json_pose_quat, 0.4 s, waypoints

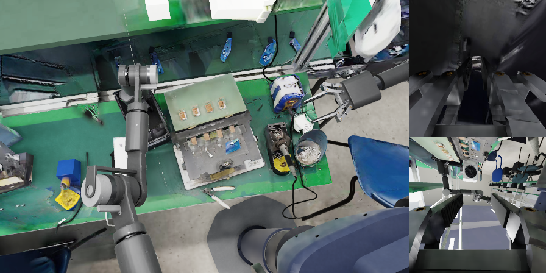R 368 -174 296, 1 99 -10, -99 0 -11, 52. L 687 275 23, 12 -1 -99, -29 96 -5, 17. Camera 183 230 1226, 24 -10 -97, -38 -92 0
{"right": {"position": [0.368, -0.174, 0.296], "rotation": [0.503, -0.551, 0.496, 0.444], "gripper": 0.052}, "left": {"position": [0.687, 0.275, 0.023], "rotation": [0.059, -0.149, 0.987, -0.015], "gripper": 0.017}}

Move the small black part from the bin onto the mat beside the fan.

{"right": {"rotation": [0.503, -0.550, 0.497, 0.444], "gripper": 0.054}, "left": {"position": [0.686, 0.274, 0.022], "rotation": [0.060, -0.148, 0.987, -0.014], "gripper": 0.011}}
